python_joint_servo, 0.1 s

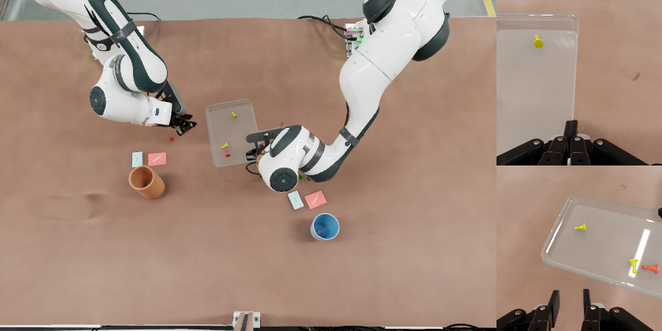R joints 20 12 12 -139 54 138 -131, 346 -187 86, -29 50 -82, 87 48 -1, 31. L joints -20 58 -26 -76 -6 105 132, 426 60 30, -60 -13 -79, -21 98 0, 2. Camera 866 32 1037, -35 -2 -94, 0 100 -2
right.servo_j([0.345, 0.204, 0.208, -2.424, 0.935, 2.414, -2.295])
right.gripper.move(0.031)
left.servo_j([-0.342, 1.004, -0.451, -1.325, -0.104, 1.838, 2.312])
left.gripper.move(0.002)

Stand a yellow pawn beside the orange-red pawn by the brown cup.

right.servo_j([0.500, 0.121, 0.235, -2.498, 0.629, 2.624, -1.936])
right.gripper.move(0.024)
left.gripper.move(0.000)
